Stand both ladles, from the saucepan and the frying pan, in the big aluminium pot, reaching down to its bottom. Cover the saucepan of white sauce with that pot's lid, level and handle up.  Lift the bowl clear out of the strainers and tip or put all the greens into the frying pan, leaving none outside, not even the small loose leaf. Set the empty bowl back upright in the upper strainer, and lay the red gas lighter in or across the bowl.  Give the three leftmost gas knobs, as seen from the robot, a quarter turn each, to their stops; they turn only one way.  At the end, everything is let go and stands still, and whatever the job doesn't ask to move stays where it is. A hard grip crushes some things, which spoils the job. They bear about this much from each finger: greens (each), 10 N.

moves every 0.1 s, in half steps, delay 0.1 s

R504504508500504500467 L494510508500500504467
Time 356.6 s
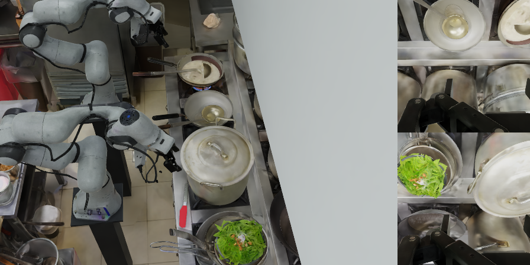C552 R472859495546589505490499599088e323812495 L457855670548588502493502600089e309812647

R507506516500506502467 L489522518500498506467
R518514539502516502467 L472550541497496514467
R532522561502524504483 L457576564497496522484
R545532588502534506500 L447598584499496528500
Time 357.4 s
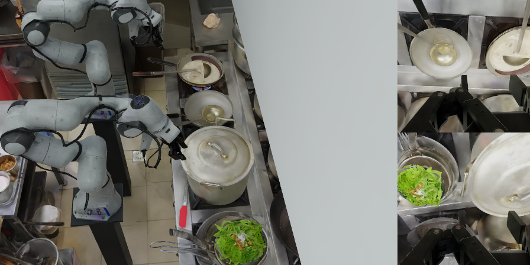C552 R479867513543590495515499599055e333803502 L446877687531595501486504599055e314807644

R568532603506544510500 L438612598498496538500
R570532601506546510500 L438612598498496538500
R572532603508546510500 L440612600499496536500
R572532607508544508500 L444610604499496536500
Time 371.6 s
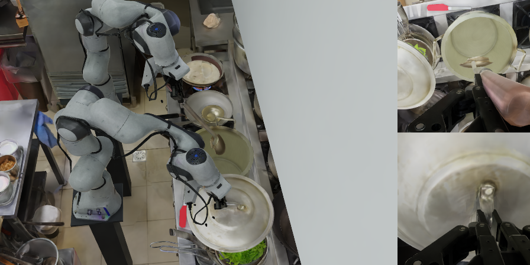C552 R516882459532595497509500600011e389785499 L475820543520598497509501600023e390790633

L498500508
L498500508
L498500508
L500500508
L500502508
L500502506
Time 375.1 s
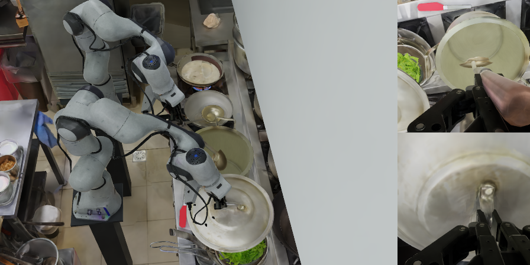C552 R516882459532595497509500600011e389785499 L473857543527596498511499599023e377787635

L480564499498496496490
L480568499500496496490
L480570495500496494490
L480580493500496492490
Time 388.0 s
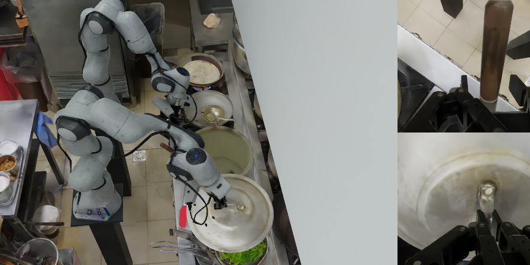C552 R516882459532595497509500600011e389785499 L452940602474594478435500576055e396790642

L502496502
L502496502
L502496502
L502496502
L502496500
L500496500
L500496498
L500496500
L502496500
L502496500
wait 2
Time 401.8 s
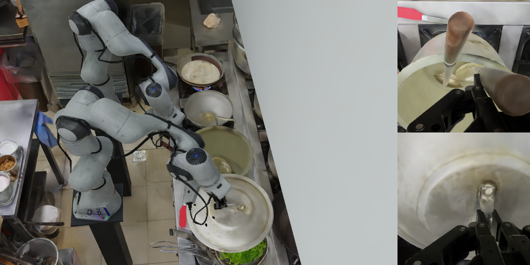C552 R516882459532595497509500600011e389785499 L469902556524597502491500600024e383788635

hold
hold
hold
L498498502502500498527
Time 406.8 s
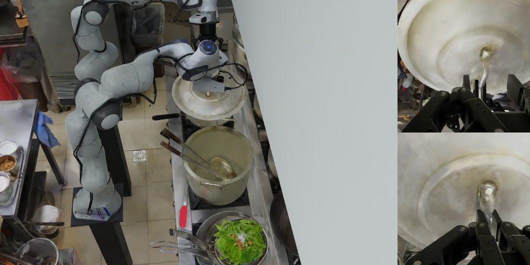C552 R505859598504595531401501512011e401788512 L506842621499588452600500497050e385787654

R505502518502492502490 L517490483494514500500
R506502512502494502490 L511488482492512500500
R504502510 L509488482492510500500
R502504510 L509490484492510502500
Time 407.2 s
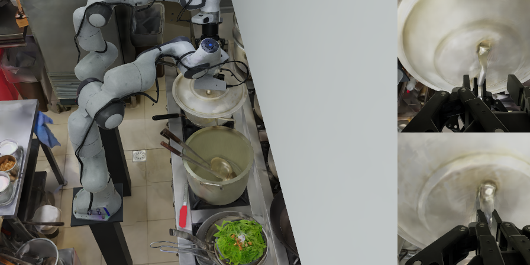C552 R506858599504595531401500511011e403789513 L506842621498588453600500495050e388787652

R504504510 L509492482492510502500
R504504510 L511494486496508500500
R502504508 L512500492
R500502506 L508500496
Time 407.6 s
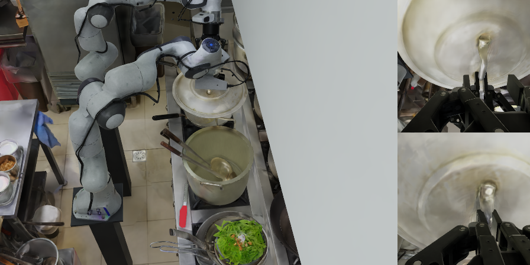C552 R506859600503595531400500509011e404789513 L508841619496587450600500491050e390788651

R498500504
hold
R498496500 L496498502
R498496498 L494498502
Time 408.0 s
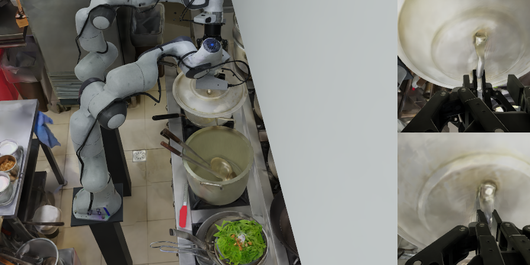C552 R506859601502595532400500508011e405789514 L508841619496587451600500491050e391788650

L494498500
L494498498
L494498498
R496500500 L494498498
R496500500 L494498498
R496500500 L494498498
L495526484500500502500
L493550472502500502500
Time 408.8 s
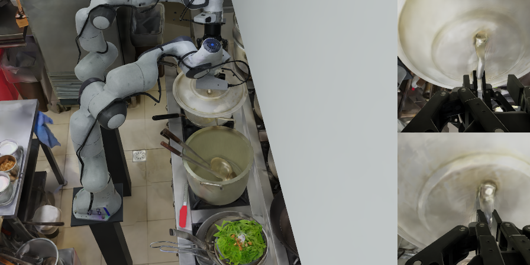C552 R506859601502595532400499509011e405789514 L508841619495587451600500491050e391788650

L495568464504498504500
L501560470
L503554472
L505546478
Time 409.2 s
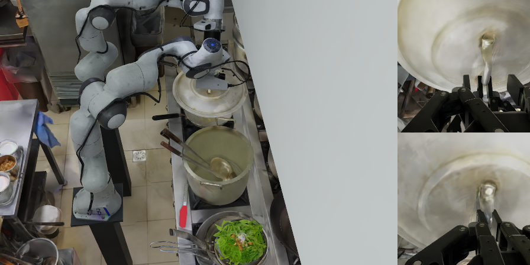C552 R506859601502595532400499509011e405789514 L506849614492587451599503489050e391788649

L507542480
L507540482
L507534484
L507530486
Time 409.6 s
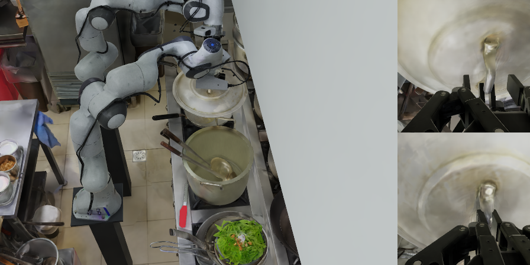C552 R506859601502595532400499509011e405789514 L506854612492587452599503490050e391788649

L507526486
L507524486
L507524486
L507522486
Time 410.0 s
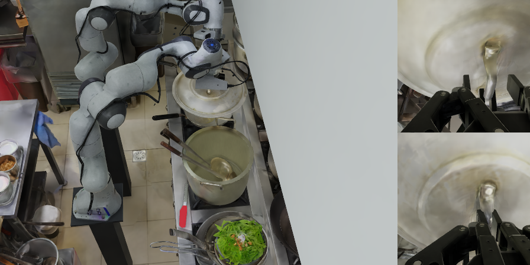C552 R506859600502595532400499509011e405789513 L506857610492587452599503490050e391788648

L508516490
L508512492
L508508494
L508508494
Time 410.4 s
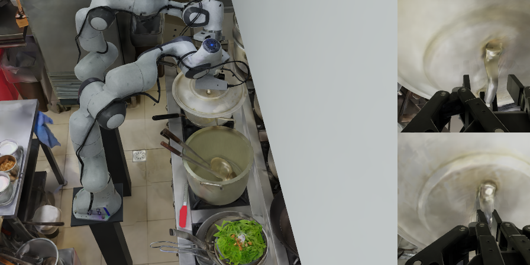C552 R506859600502595532400499509011e405789513 L506858610492587452599503490050e391788648

L508508494
L508506494
L506506494
L504502496
hold
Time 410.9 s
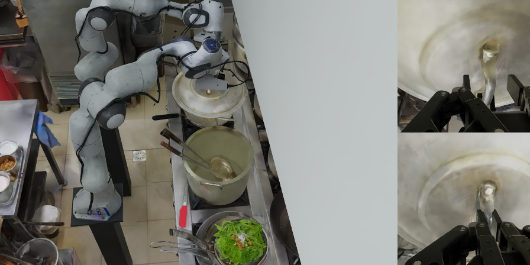C552 R506859600502595532400499509011e405789513 L507859609494588452600502491050e391788648

hold
hold
hold
L500498500500500500460
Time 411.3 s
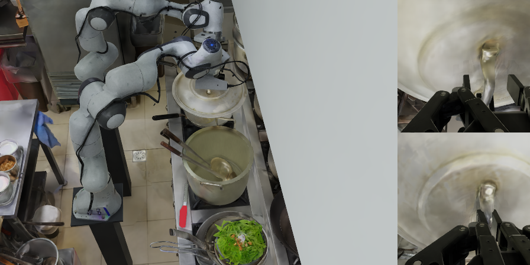C552 R506859600502595532400499509011e405789513 L507859609494588452600502492050e391788648

L500498500500500500460
L500498500500500500460
L500498500500500500467
L500498500500500500483
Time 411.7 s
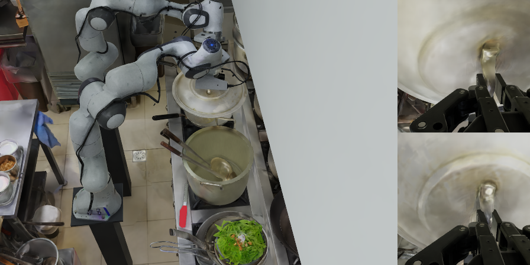C552 R506859600502595532400499509011e405789513 L507859609494588452600502492011e391788648

L500498500500500500489
L500498500500500500489
L500498500500500500489
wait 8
R500500502500500500534
R500500502500500500534
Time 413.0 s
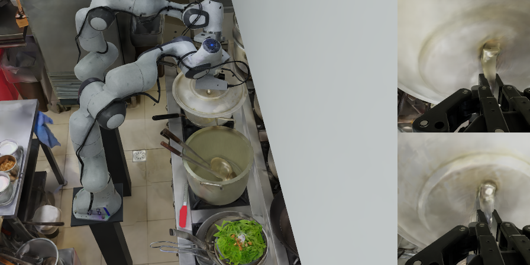C552 R506859600502595532400499509011e404789513 L507859609494588452600502492011e391788648

R500500502500500500534
R498504500498500500524
R496506498498500502511
R496508498
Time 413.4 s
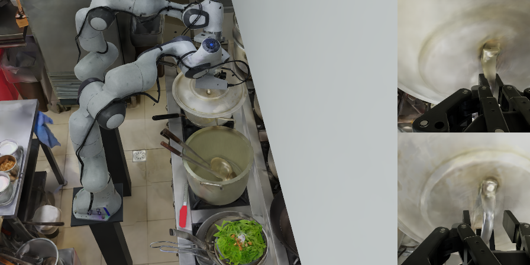C552 R506858601503594533400500509045e404789513 L507859609494588452600502492011e391788648

R496508498
R498508498
R498508498
R498508496
R498506496
R498506498
R500488494 L500498506
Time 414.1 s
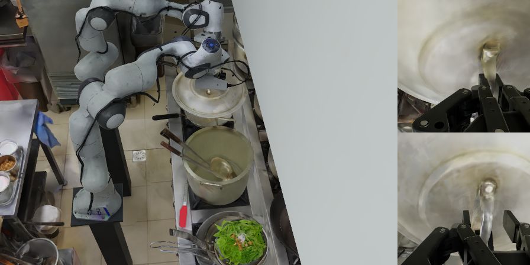C552 R506858601503595532400500509045e404789513 L507859609494588452600502492011e391788648

R500474490 L502498512
R501436472 L503498526
R502400454500504500500 L502498540
R505424424506520502500 L502498560500500500490
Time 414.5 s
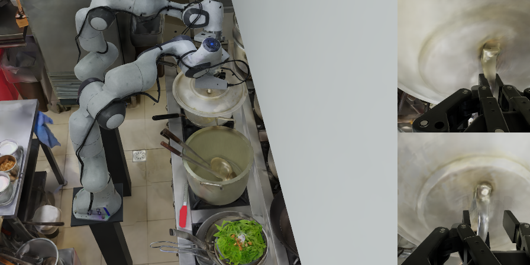C552 R506853598502595532400499510045e402788512 L508859612495588452600502494011e391788649

R506462404510536502500 L499500576500500500490
R502510390512546504500 L494504596500494500490
R495544384512552504500 L490508610500490500490
R493558384512554502500 L481516615500482500490
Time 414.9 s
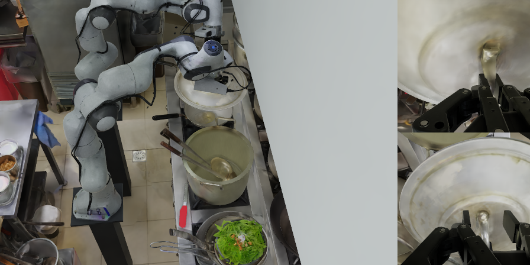C552 R508851585504594535404495526045e397787509 L510859623498587452600502499011e390788651

R489560383512556500500 L471522617500476500490
R487554383512558498500 L465528615502472498490
R485550383512558496500 L464532611502466496490
R485546383510558496500 L462532607502464498490
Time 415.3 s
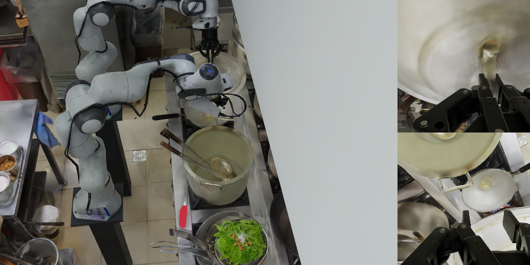C552 R509862568512592537414491551045e388785506 L508863641505587451599502514011e386787655

R485544383508558494500 L460530602502462498490
R485544383508558494500 L460528602502462498490
R485544385506558494500 L464528603502462498490
R485542385506558494500 L464528605502462498490
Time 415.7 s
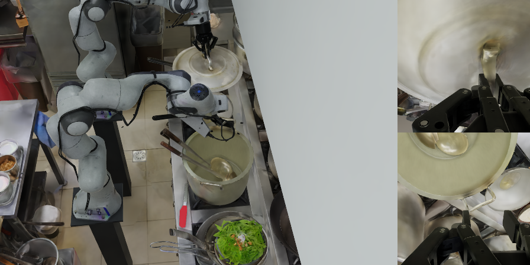C552 R508872549523591534434489575045e380785505 L504868659517587453593502537011e379786660

R485542385506558494500 L466528605502462498490
R487540387506558494500 L466528605504462498490
R487540387504558494500 L468526603504462498490
R486538389504556494500 L468524603504462498490
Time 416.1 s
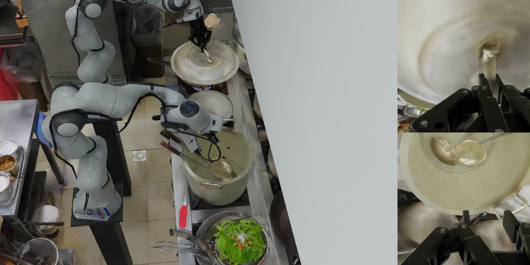C552 R507879535531591528455488589045e375785505 L501872674525587457585502553011e374786663

R488538389504556494500 L468524603504462498490
R488538389504556494500 L470524605504462498490
R488540389502556494500 L470526605504462498490
R488540391502556494500 L472530603504462498490
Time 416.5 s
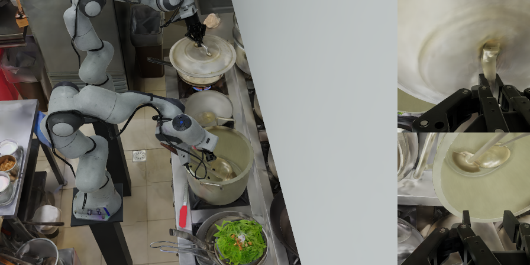C552 R507887518538591520481487597045e374786505 L498877690534587463572502570011e371786664

R490542392502556496500 L474536601504462498490
R492544394502556496500 L480544599502462498490
R496548394500556498500 L484552597502462498490
R502554394502556500500 L494562596502462498490
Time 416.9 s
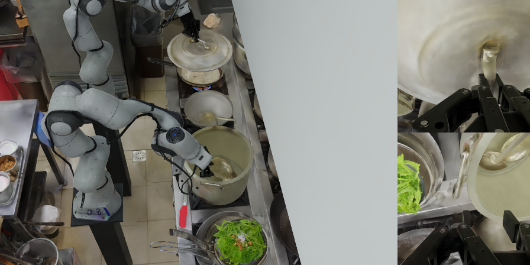C552 R505896501542590509513484598045e376785506 L493883707542586471554502584011e372786665

R506560394502554504500 L500574596504464500490
R510564394504552506500 L506586594504466500490
R512568394506552506500 L510594594506468502490
R516570395508552506500 L512602593508472502490
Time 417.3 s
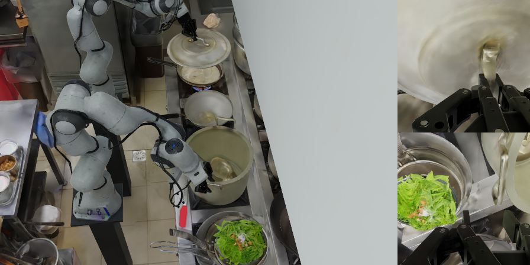C552 R504904487540592501537483591045e383785506 L493892717548585477538503592011e379787664

R520570397510550508500 L512606593510474504490
R526570397514548509500 L514606593510476504490
R530570397518548509500 L516606595512476506490
R532572395522546507500 L516610589510480506490
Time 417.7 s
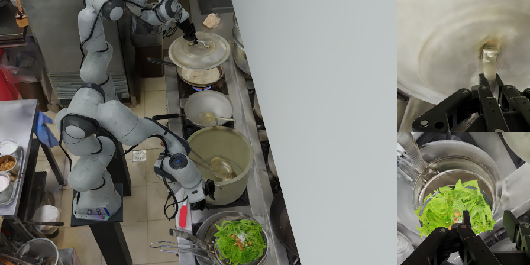C552 R503915473534594498560480577045e395786500 L494906727550585484523504597011e395790662

R530574393524546505500 L515616581510482504490
R526574391528546503500 L513618569510486504490
R522572391530544501500 L508618558508490504490
R516566395530538499500 L504606546508494504490
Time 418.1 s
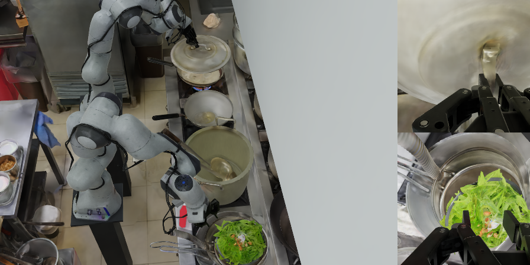C552 R504928456531595504579472554045e408790490 L496923735550586491513503599011e412798661

R512558398528534497500 L502596538506498502490
R512546410524526495500 L501578532506500502490
R511536424520522495500 L499566526506502500490
R512522444514514495500 L497548524506502500490
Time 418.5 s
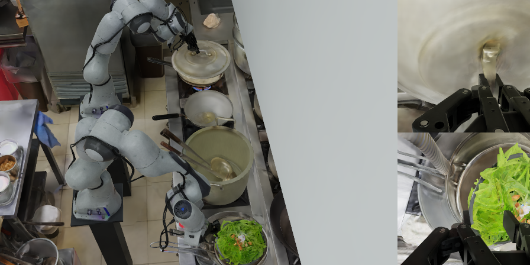C552 R503936443532594511586466537045e415794481 L496934737550586492511502599011e420804663

R512514462510510494500 L495538520506502500490
R513504479506504496500 L493526518
R512498488 L493520518
R510496492 L491516518
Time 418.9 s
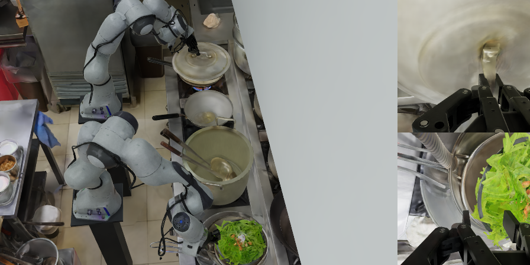C552 R504938440533593513587464533045e417796478 L497936738550586493511502599011e422805663

R508494492 L491516518
R506496492 L489516518
R506496492 L489516518
R506496492 L489516514
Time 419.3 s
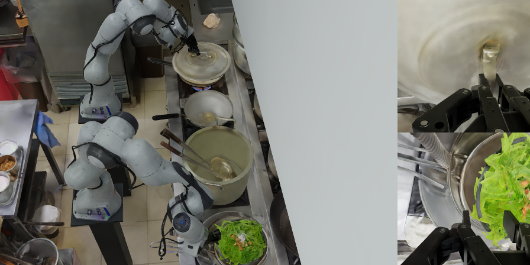C552 R504937440534593514587464533045e417796478 L496936738550586493511501599011e422806664

R504498494 L494512510
R502500496 L498506504
hold
L504498498
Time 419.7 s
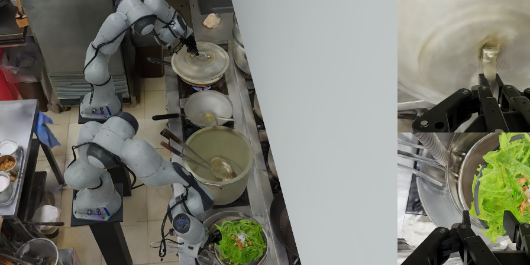C552 R505937439534593514587463533045e417796478 L495938740549587494512500599011e423807664

L502496498
hold
hold
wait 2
R510528504500500498473 L498508498
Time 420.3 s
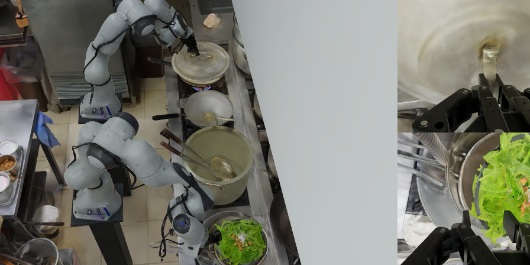C552 R505937439534593514587463533045e418797477 L496938740550587494512500599011e423807664

R520554511500500498473 L498518500
R524564511498500500474 L498522500
R530574509498502502489 L498534500
R532574507 L500540500502502502490
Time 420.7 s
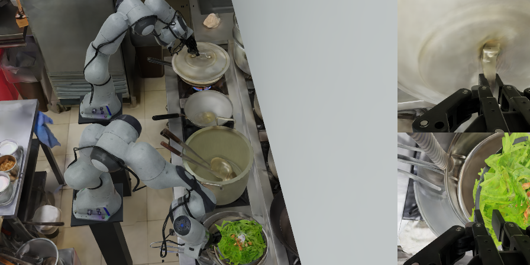C552 R507944441535593515586462533018e421800475 L496940740550586494511500599011e424808665

R526554503 L500532502
R524546501 L502534506
R522538499 L504534506
R518524499 L504528508
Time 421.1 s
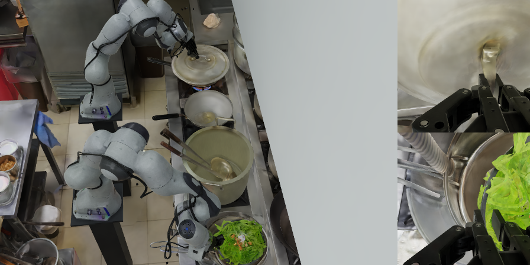C552 R510953442534593516587463532018e427805471 L496945739549587495512499599011e427810665

R516524501 L502530508
R516524501 L502528506
R514524501 L502528506
R512518500 L502522504
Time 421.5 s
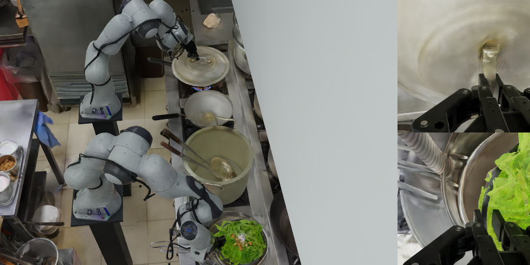C552 R511955443534593516587462532018e430808469 L496948739549587495512499599011e428812666

R510518500 L502520504
R510516500 L502520504
R510518500 L500520504
R512518500 L500522504
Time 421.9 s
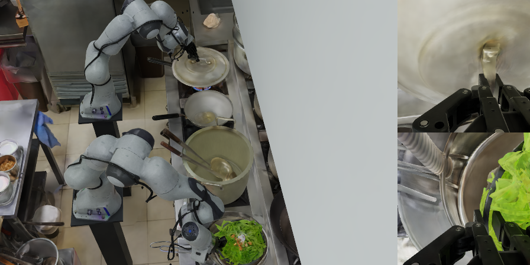C552 R512958443534593516587463532018e431810468 L496950739549587495512499599011e430814666

R510518500 L500520504
R508512500 L498518504
R508508500 L498514504
R506504500 L496512504
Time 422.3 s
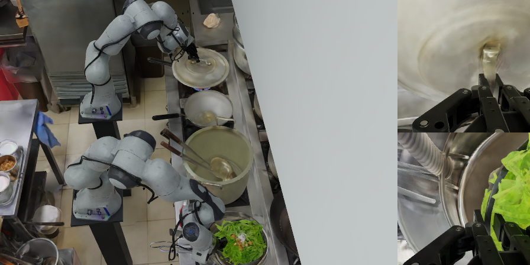C552 R513960443534593516587463532018e432811467 L496951739549587495512499599011e430815667

R506502498 L496510504
R504500498 L496510504
R504500498 L496510504
L498508502
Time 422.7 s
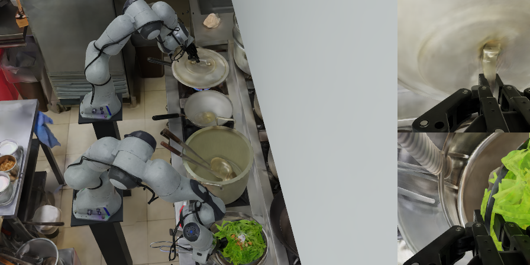C552 R513960443534593515587463533018e433812467 L496952740550587495512499599011e430815667

L496508500
L496508500
L496508498
L496508498
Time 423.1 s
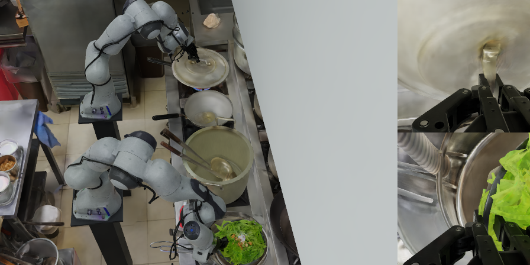C552 R514960443534593514587463533018e433812467 L496952740550587495512499599011e430815667

L496508498
L496508498
L496508498
L496508498
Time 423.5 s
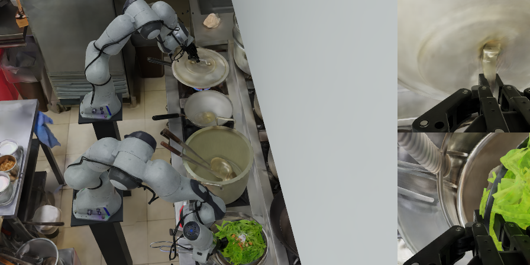C552 R514960443535593514587463532018e433812467 L496952740550587495512499599011e430815667

L496508498
R498500502500498500482 L496508498500500502540
R498500502500498500482 L496508498500500502540
R498500502500500500482 L496508498500500502540
R498500502500500500495 L500500498500500500540
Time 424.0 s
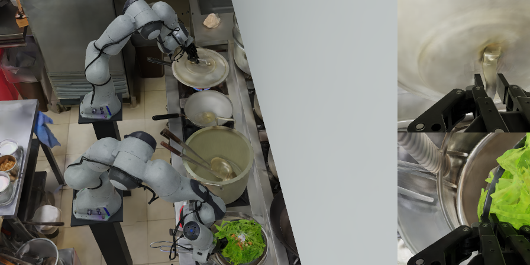C552 R514960443535593514587463533005e433812467 L495954740548587495513499599036e431816667

R498500502500500500495 L508488500500500498540
R498500502500500500495 L512480500500498496540
L510480500500498496527
L504484498500498498514
